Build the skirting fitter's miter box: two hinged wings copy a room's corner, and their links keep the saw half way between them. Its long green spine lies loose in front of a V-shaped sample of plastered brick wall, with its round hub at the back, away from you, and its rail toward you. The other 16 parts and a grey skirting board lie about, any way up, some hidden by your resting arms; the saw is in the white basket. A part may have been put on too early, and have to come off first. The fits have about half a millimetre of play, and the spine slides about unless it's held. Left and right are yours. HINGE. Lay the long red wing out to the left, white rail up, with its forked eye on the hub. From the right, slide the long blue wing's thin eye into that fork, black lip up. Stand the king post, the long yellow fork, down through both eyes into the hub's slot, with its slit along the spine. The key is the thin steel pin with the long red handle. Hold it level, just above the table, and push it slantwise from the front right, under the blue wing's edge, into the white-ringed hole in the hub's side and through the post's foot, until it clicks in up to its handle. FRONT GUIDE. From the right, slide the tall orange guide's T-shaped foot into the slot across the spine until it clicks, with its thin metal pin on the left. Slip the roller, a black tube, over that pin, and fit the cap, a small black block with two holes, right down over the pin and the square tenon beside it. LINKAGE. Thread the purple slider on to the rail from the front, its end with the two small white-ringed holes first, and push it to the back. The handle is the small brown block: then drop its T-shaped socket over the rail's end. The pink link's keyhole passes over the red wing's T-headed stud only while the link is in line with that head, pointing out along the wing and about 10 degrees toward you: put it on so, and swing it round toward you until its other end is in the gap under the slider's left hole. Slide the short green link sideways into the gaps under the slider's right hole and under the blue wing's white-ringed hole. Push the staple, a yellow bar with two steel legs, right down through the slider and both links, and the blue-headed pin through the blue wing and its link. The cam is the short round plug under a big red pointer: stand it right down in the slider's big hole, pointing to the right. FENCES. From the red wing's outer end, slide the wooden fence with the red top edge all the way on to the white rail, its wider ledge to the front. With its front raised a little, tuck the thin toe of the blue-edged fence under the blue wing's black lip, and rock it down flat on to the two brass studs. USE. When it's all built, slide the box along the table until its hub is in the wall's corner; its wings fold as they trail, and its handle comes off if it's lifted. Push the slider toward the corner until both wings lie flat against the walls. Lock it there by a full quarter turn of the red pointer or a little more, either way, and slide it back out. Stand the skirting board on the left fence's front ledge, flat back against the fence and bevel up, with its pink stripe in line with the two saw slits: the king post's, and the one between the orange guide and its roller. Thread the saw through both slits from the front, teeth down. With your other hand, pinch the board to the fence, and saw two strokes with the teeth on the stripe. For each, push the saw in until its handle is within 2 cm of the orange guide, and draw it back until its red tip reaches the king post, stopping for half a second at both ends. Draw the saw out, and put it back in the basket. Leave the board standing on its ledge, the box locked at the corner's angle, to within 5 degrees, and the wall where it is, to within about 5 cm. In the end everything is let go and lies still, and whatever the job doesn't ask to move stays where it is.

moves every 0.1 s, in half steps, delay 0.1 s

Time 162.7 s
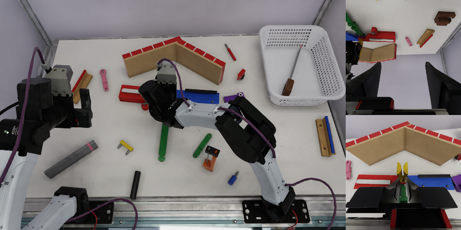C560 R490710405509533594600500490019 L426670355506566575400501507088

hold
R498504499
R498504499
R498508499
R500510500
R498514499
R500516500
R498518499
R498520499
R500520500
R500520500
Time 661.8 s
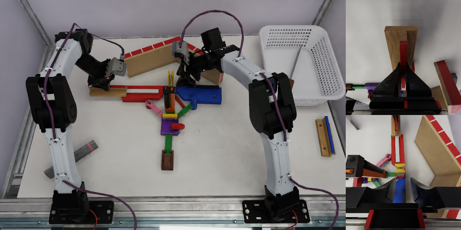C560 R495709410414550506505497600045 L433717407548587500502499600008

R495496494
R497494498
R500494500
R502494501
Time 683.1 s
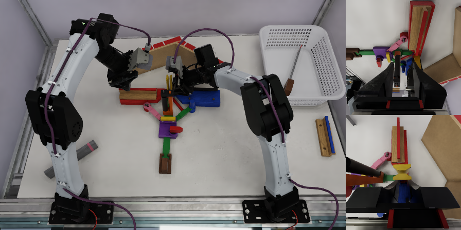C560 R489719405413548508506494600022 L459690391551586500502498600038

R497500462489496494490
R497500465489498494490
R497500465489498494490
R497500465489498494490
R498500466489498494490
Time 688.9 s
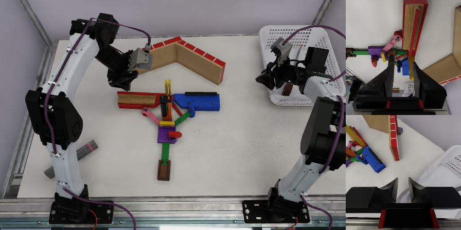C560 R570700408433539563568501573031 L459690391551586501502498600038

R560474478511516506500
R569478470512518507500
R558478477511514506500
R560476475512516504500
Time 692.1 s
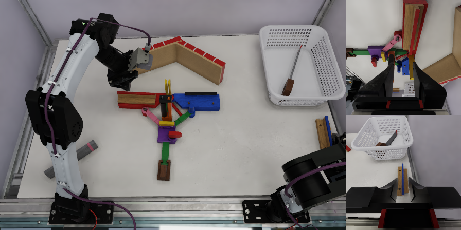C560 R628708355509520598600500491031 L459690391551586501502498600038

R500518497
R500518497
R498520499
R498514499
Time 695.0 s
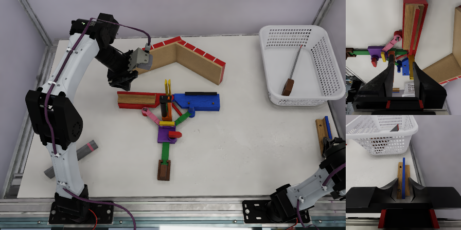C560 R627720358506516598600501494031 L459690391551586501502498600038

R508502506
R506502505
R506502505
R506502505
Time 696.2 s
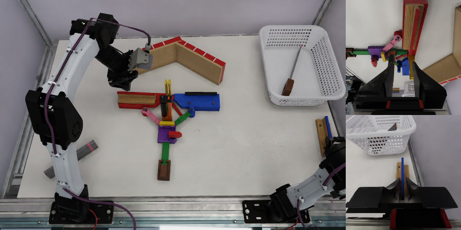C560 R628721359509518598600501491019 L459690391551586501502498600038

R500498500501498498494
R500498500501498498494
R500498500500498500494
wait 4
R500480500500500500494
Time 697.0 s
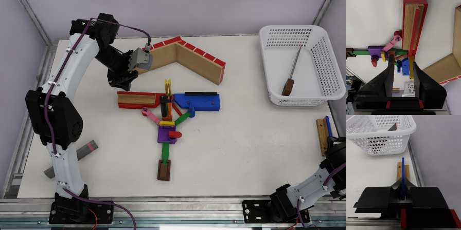C560 R628721359509518598600500491008 L459690391551586501502498600038

R503460500
R500432500
R502410501
R490396497
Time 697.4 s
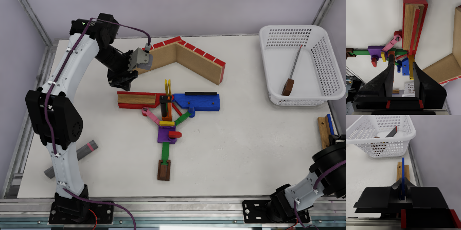C560 R628714359509517598600499491008 L459690391551586501502498600038

R476394492498500506494
R459392501498494509494
R449390514499486507494
R442394539502474504494
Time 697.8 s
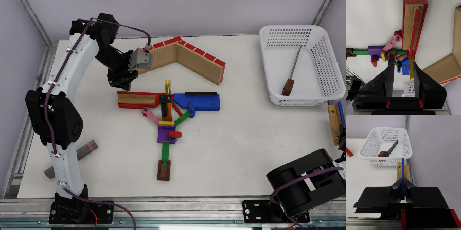C560 R627694359509514599599492492008 L459690391551586501502498600038

R439398556504466501494
R439402572505460496494
R440402580509458492494
R441406586511458489494
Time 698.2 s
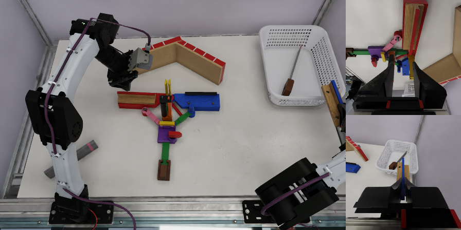C560 R619679366494511599599488507008 L459690391551586501502498600038

R441414589514458488494
R440420590517458488494
R439416595521458483494
R441422586522462482494
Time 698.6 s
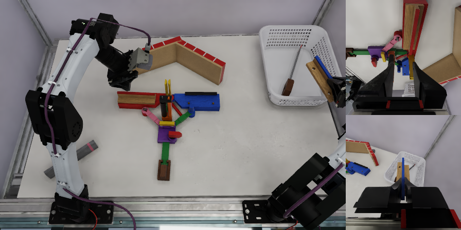C560 R608665382467506594592481533008 L459690391551586501502498600038

R443428577523466483494
R446438567522470484494
R444448563520472487494
R438454564517472488494
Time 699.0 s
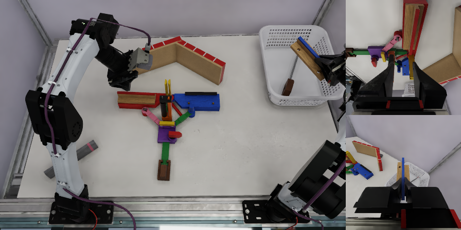C560 R599658393451502587584473548008 L459690391551586501502498600038

R434456563516470489494
R456464544513480493494
R453472542513482493494
R445478541511480493494
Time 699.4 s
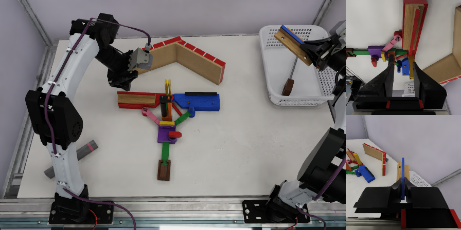C560 R588653402436500577573468560008 L459690391551586501502498600038

R428476551511474493494
R445478541509480495494
R445490536505482496494
R442498533502482497494
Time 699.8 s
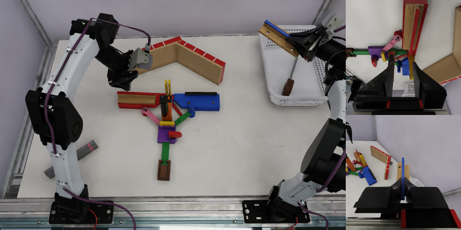C560 R578652408426499567563465569008 L459690391551586501502498600038

R424500540502476497494
R439502534502482497494
R440514525496484499494
R440520522491484498494
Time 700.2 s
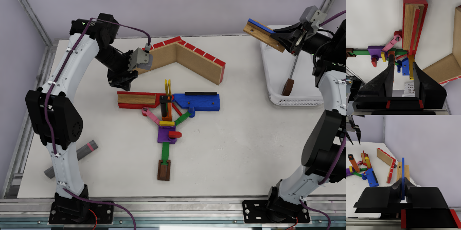C560 R568652412418500558554464576008 L459690391551586501502498600038

R424524522488480499494
R438520518491482498494
R440532509484484501494
R442540503480484500494
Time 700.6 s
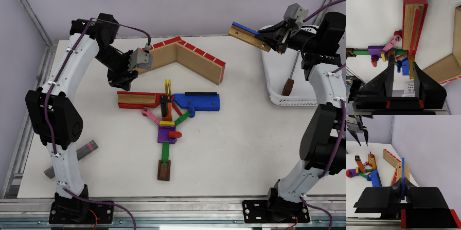C560 R557656414412503548544468584008 L459690391551586501502498600038

R429542501477480500494
R419550490473476499494
R422558480468476498494
R438554475470482500494
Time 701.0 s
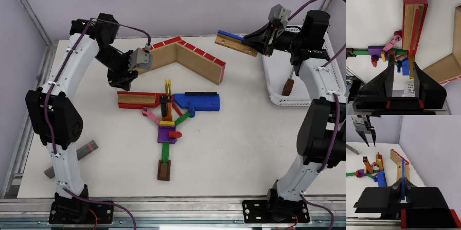C560 R546662413408507538535477591008 L459690391551586501502498600038

R442554468467482500494
R439556458466480499494
R445552460467480500494
R443552453466478499494
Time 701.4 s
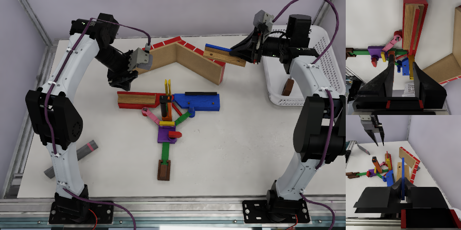C560 R537670408405513527527492596008 L459690391551586501502498600038

R442552448464478500494
R448544450467478500494
R446546443467478500494
R447548441464476500494
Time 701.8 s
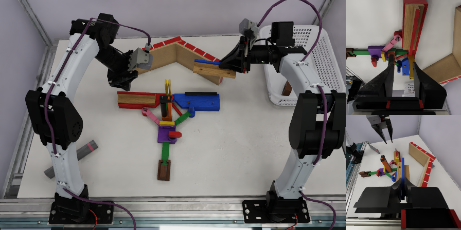C560 R530677403403517517519506598008 L459690391551586501502498600038

R451544442468478503494
R457558457470480502494
R468570470475484503494
R475570480480486503494
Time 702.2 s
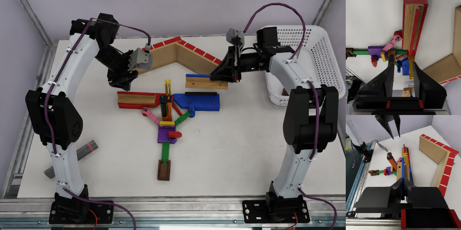C560 R523685396402521505510520597008 L459690391551586501502498600038

R482572491486490505494
R487562497494492505494
R490552500498494506494
R491540498499494507494
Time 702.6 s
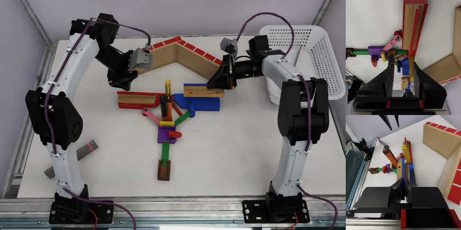C560 R522696396402522500507528596008 L459690391551586501502498600038

R491538495498494506494
R492534494499494507494
R492532491499496507494
R492530491499496507494
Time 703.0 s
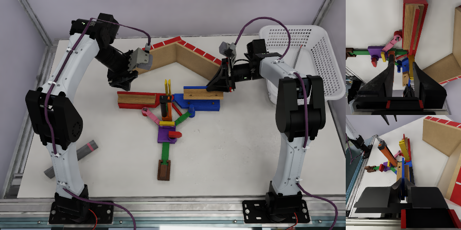C560 R521702397402522500506528596008 L459690391551586501502498600038

R492528491497496508494
R491520493497496508494
R492520491495496506494
R493518489495496506494
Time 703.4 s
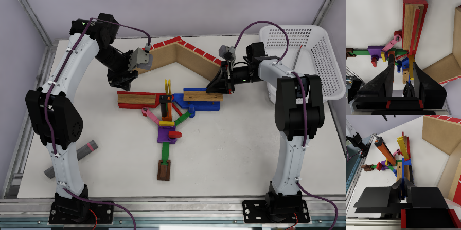C560 R521706397402522500506526596008 L459690391551586501502498600038

R493518487495496506494
R493520487495496506494
R493516487495496506494
R493514487495496506494
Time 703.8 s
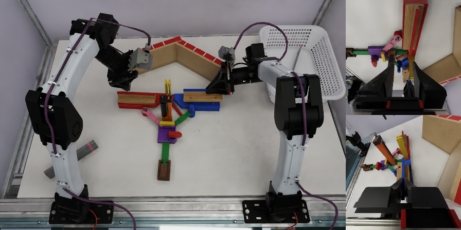C560 R521707397402522500506526596008 L459690391551586501502498600038

R493510487495496506494
R493510487495496506494
R493510487495496506494
R493510487495496506494
R493508487495496506494
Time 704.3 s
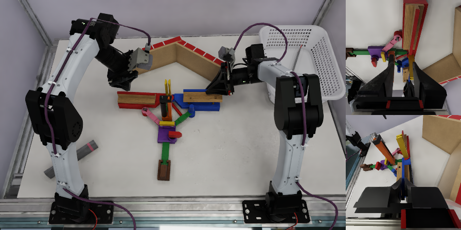C560 R521708397402521499505527596008 L459690391551586501502498600038

R495504491
R495504494
R497500498
hold
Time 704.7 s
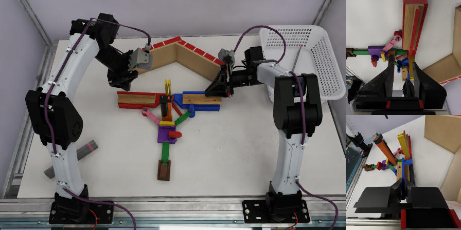C560 R521709396402519498504529596008 L459690391551586501502498600038

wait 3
R500504503
R499508504503498500494
R499512504
R500512503
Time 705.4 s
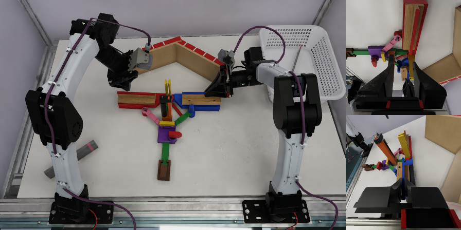C560 R520710396402519497503528596008 L459690391551586501502498600038

R499504504
R501498506
R499498507503500500494
R500498510506500499494
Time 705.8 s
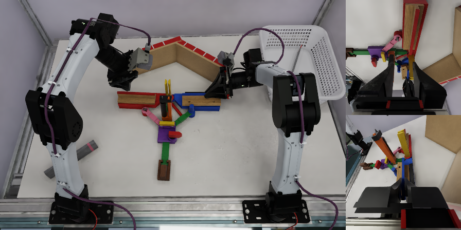C560 R520711396402518497502527596008 L459690391551586501502498600038

R501498511506500499494
R500498513508500499494
R501498516508500499494
R501498518510500497494
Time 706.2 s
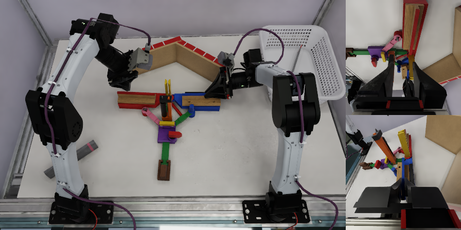C560 R520711396402518496501526597008 L459690391551586501502498600038

R501498518511502499494
R501498518512502497494
R502498517512502497494
R503498510510502497494
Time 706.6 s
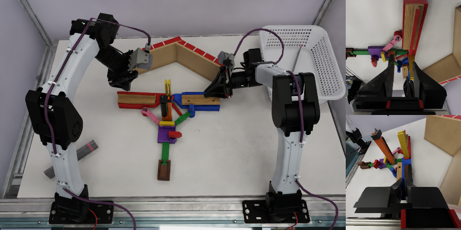C560 R520711397402517497501522598008 L459690391551586501502498600038

R502500507508502496494
R502500504508502496494
R502498504505502496494
R502498504505502496494
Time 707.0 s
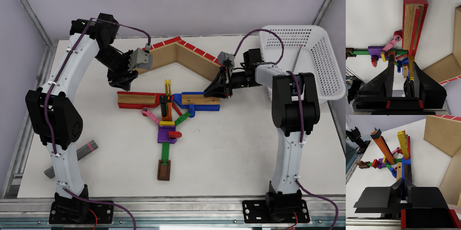C560 R520712397401517497500520598008 L459690391551586501502498600038

R503498502504502495494
R503498502504502495494
R503498502504502495494
R503498502504502495494
R503498502504502495494
R503498502502502494494
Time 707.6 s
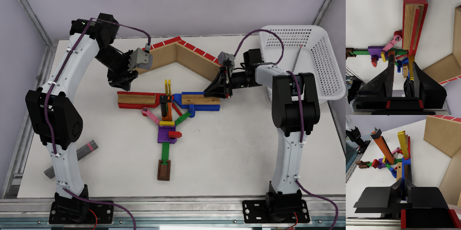C560 R520712397401517497500519598008 L459690391551586501502498600038

R503498502
R503498502
R503498502
R503498502
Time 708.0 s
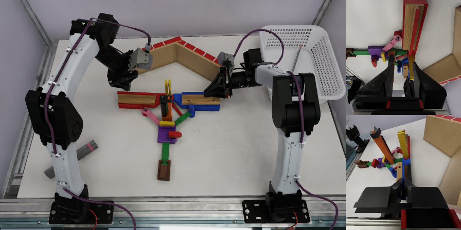C560 R520712397402518497501519598008 L459690391551586501502498600038

R502498504
R502498504
R502496507504502498494
R504496508507502498494
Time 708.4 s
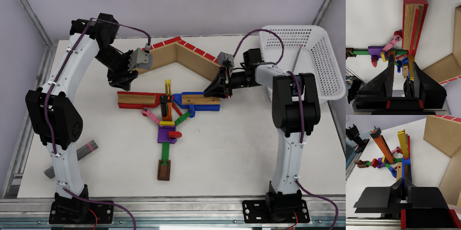C560 R520712397402518497501518598008 L459690391551586501502498600038

R504498508508502499494
R504498508510502500494
R504500505510502500494
R504500505512502501494
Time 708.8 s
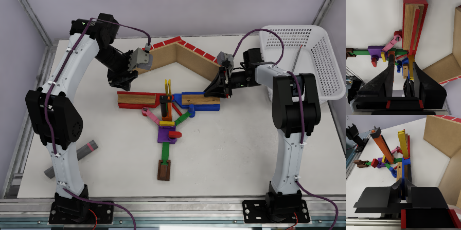C560 R520711397402519498501517599008 L459690391551586501502498600038

R504500505513502500494
R502500507514502501494
R502500507514502501494
R503500510514502501494
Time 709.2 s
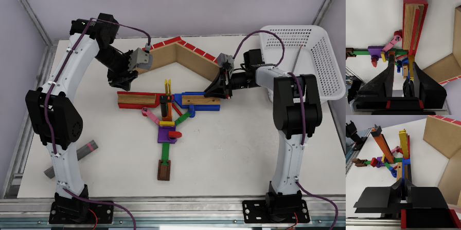C560 R520712397402519499501513599008 L459690391551586501502498600038

R503500510514502501494
R503500510517502501494
R502500507519502502494
R502500507520502500494
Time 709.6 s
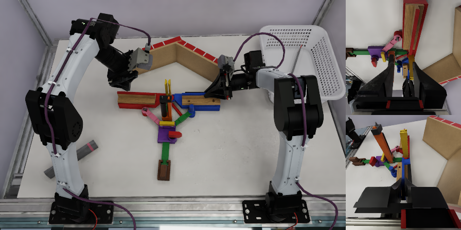C560 R520712396402519500501509600008 L459690391551586501502498600038

R502500507519502502494
R501500506517502501494
R502502504514500501494
R502504501512500501494
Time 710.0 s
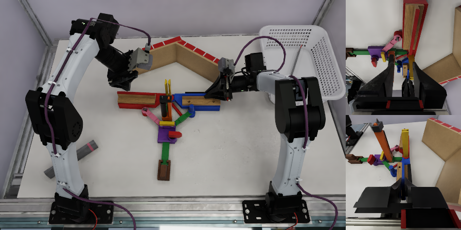C560 R520712396402520501502503600008 L459690391551586501502498600038

R502504501507500501494
R502506501506500502494
R502506501
R502506501
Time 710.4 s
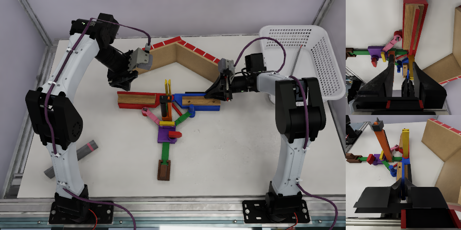C560 R520712396402520502502501600008 L459690391551586501502498600038

R502504501
R502504501
R502504501
hold
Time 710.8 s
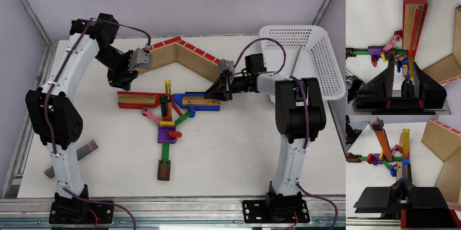C560 R520712396402520502502500600008 L459690391551586501502498600038

hold
hold
hold
R500502500500500500524
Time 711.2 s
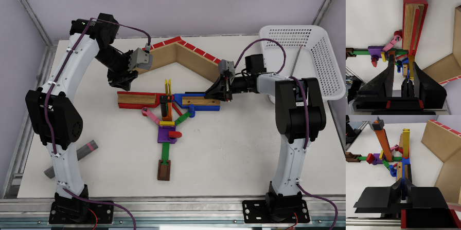C560 R520713396402519502502499600008 L459690391551586501502498600038

R500502500500500500524
R498502499500500500521
hold
R499502494
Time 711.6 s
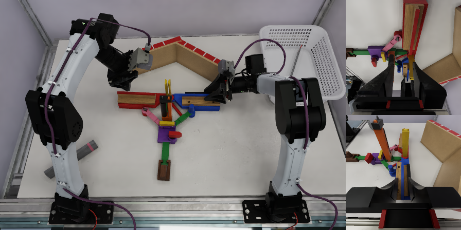C560 R520713396402519503502497600030 L459690391551586501502498600038

hold
hold
R502496497 L499470502507500498510
R504492498 L499440502514500495510
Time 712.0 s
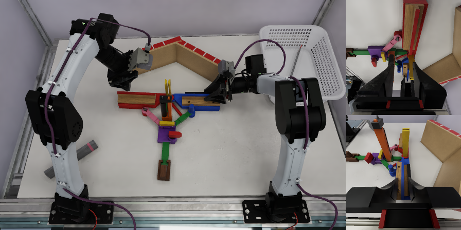C560 R520713396402519503502497600030 L459690391551586501502498600039

R505490496 L499430502515500494508
R507484498 L508412486516494495500
R508478499 L516406467512488497500
R510472503 L524396453511482499500
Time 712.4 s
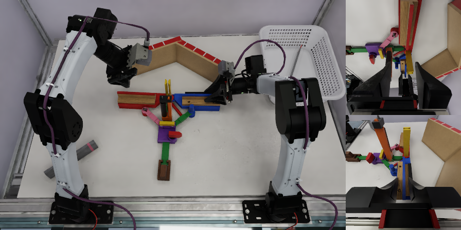C560 R521713395402520502502500600030 L460685392552586505501494600048

R514460505 L534394440508474499500
R514450508 L537404433504468501500
R517442508506498502500 L535420426500460503500
R512450507506498502500 L518444448500466503500
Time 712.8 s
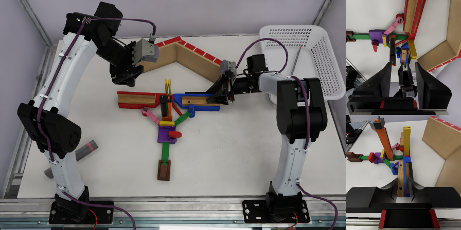C560 R522713395402521502502502600030 L466674386552585510495491599048

R514446501 L516452449499462502500
R515442494503498500500 L519456446497458500500
R515436494 L521458443497456500500
R502438484505498486500 L531456433497454498500
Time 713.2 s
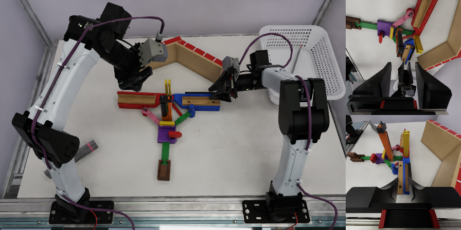C560 R524708395402522502502500600030 L472667375548586516479494598048

R488450470505498474500 L530454432499450494500
R480464467503498470500 L522458446501450493500
R472472461504500462500 L522460446500446490500
R470482457503502457500 L526462447500442487500
